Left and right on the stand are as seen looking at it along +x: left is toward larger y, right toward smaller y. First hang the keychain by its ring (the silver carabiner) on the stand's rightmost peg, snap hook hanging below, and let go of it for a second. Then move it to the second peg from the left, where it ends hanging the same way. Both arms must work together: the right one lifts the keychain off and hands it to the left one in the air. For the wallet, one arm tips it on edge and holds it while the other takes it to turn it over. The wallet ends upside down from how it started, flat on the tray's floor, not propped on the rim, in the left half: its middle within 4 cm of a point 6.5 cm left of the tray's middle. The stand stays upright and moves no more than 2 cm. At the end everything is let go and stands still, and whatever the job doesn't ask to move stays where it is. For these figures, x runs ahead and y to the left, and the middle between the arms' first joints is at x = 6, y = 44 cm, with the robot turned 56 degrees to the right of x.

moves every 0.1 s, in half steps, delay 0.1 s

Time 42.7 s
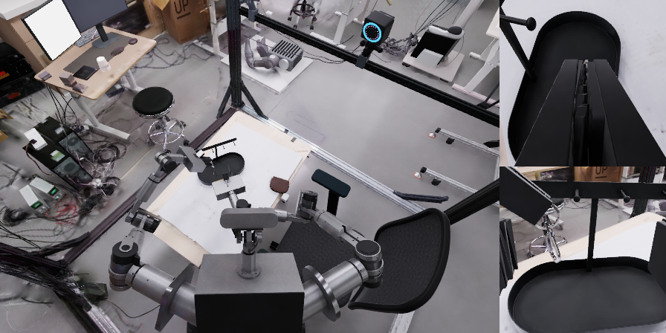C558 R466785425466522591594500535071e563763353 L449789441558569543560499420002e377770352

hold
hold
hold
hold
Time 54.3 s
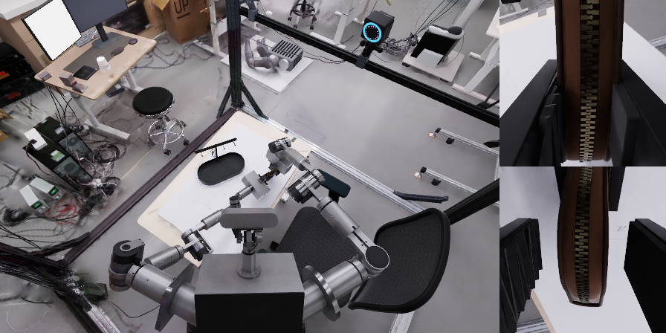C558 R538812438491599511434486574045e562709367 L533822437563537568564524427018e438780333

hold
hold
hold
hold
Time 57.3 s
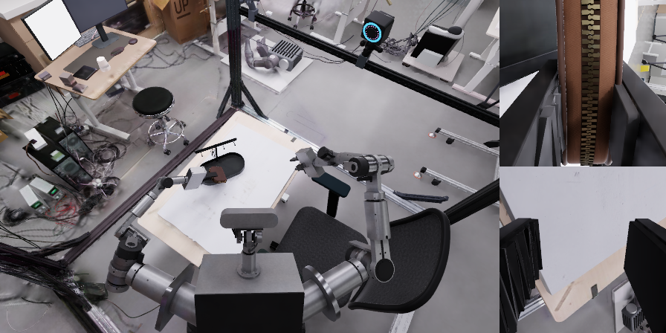C558 R562788435459579545447439559045e605671359 L453818434578548540543412520018e367778338

L474500559
L479500550
L487500536
L493498523
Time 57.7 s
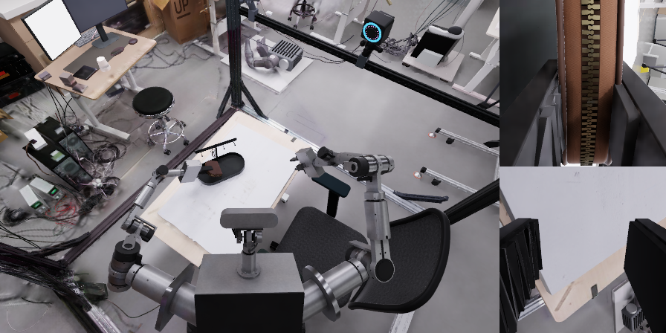C558 R562788435459579545447439559045e605671359 L447819445578548539543412521018e372775345

L497498510
hold
hold
hold
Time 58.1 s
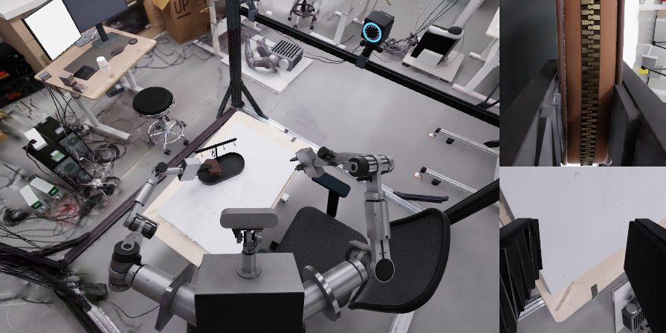C558 R562788435459579545447439559045e605671359 L446819447578548539543412522018e374774347

L502506499
L502512501
L500524500
L500534500
L502532499
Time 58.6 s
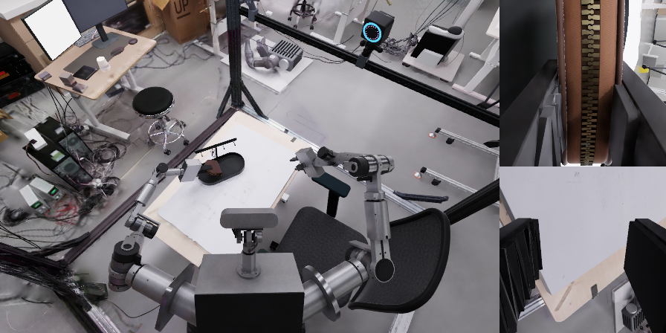C558 R562788435459579545447439559045e605671359 L446822447579548539543412521018e376774348

L502526499
L500518500
L500510500
L502504501500498500524
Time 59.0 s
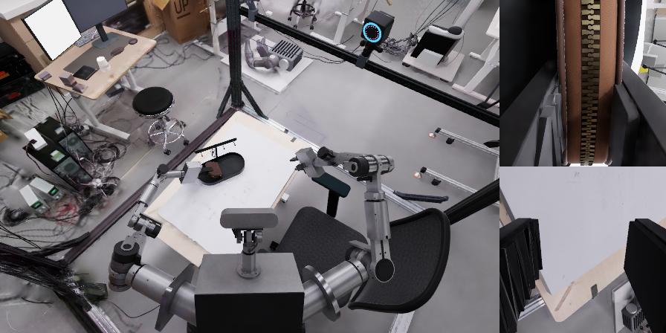C558 R562788435459579545447439559045e605671359 L447827447579547539542412521018e378775348

L500500500500498500524
L501502498500500500512
hold
hold
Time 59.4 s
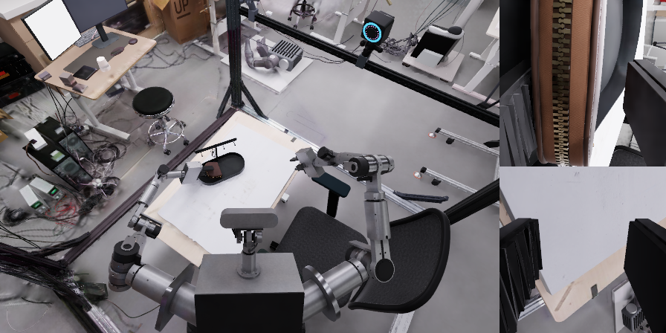C558 R562788435459579545447439559045e605671359 L447827447579547540542412521042e378775348

hold
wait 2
L497498497
L493496496
L486492492
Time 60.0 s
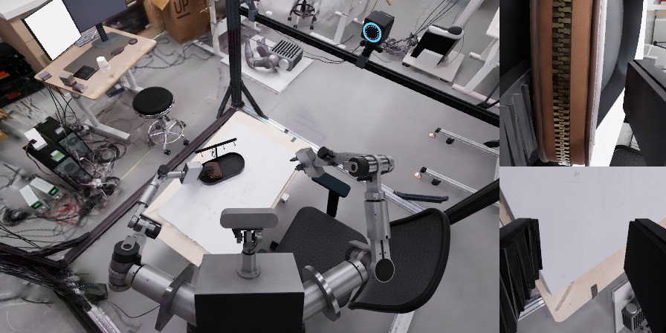C558 R562788435459579545447439559045e605671359 L447827447579547540542412521042e378775347

L476486489
L470486487
L471486485
L472480481
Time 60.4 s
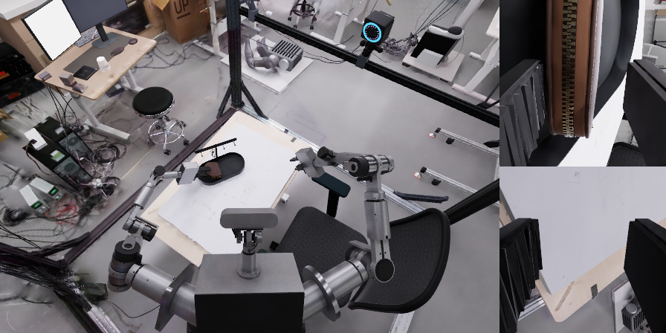C558 R562788435459579545447439559045e605671359 L442824444579547540542412521042e372776344

L475476478
L485466466
L493456454
L498454449
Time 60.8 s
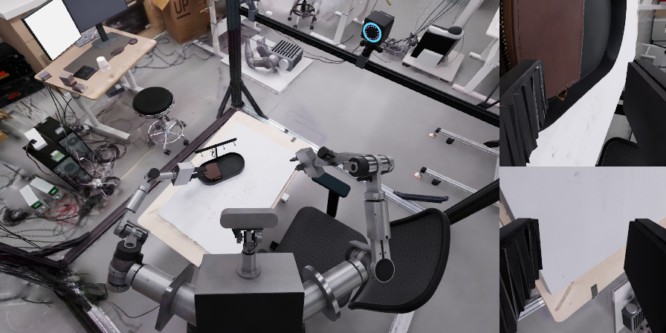C558 R562788435459579545447439559045e605671359 L438817438579547540542412521042e364776339

L501454448
L501466461
L499480475
L500490487
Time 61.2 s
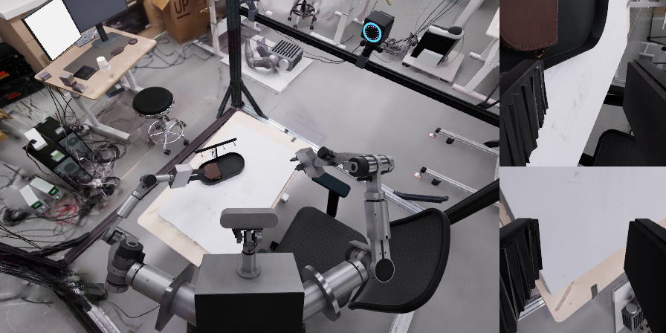C558 R562788435459579545447439559045e605671359 L439808430579547540542412521042e355774333

hold
hold
hold
hold
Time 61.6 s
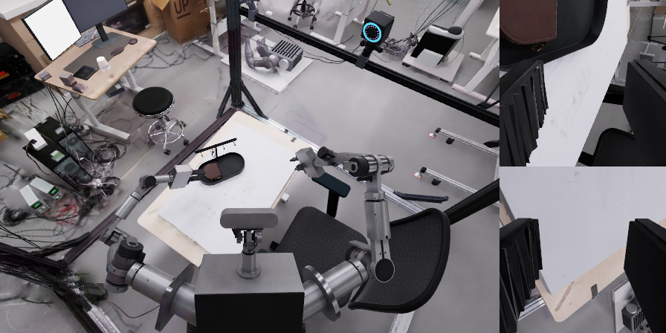C558 R562788435459579545447439559045e605671359 L439807429579547540542412521042e354774332

hold
hold
hold
hold
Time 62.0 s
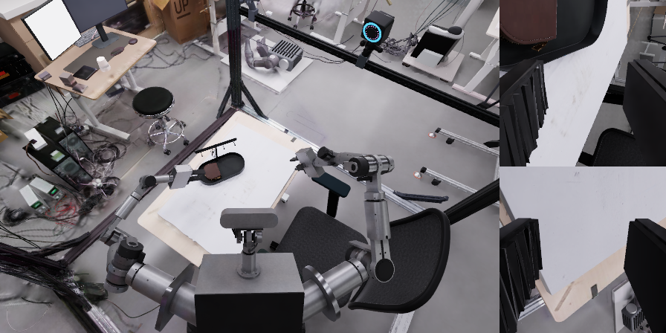C558 R562788435459579545447439559045e605671359 L439807429579547540542412521042e354774332

hold
hold
hold
hold
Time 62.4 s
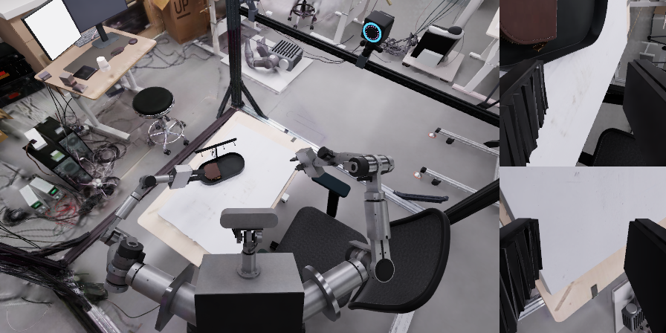C558 R562788435459579545447439559045e605671359 L439807429579547540542412521042e354774332

hold
hold
hold
hold
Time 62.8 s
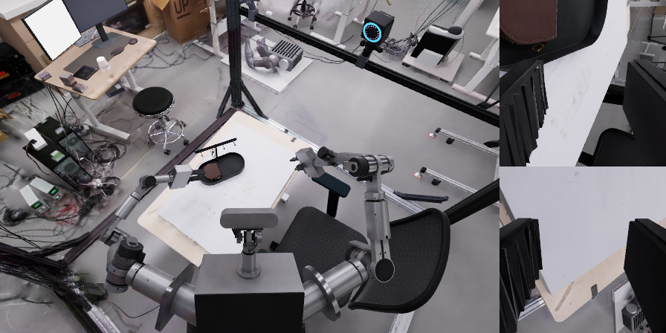C558 R562788435459579545447439559045e605671359 L439807429579547540542412521042e354774332

done
